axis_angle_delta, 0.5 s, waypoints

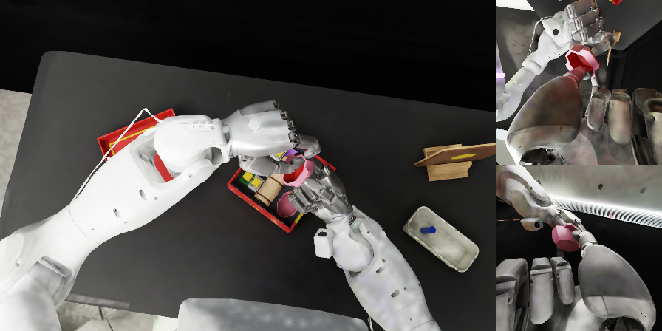R 405 -23 258, -3 60 80, -64 -62 45, 34, tips -50 -73 197, -48 -118 197, -26 -77 96, -8 -80 90, 10 -87 79. L 427 -26 288, -4 -68 -73, 77 -49 42, 1, tips -40 90 186, -40 98 187, -25 79 99, -6 81 93, 14 87 84. Camera 257 46 1030, 19 3 -98, 18 -98 0

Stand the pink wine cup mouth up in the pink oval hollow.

right position: 0.0 0.0 0.0; rotation: -0.48 -0.88 -0.01 0.2; gripper: 4.8; thumb: -0.3 0.6 0.1; index: -0.2 -0.4 0.1; ring: 0.0 0.0 0.0
left position: 0.0 0.0 0.0; rotation: 0.84 -0.24 0.49 0.1; gripper: 0.0; thumb: 0.0 -0.1 0.0; index: 0.0 0.0 0.0
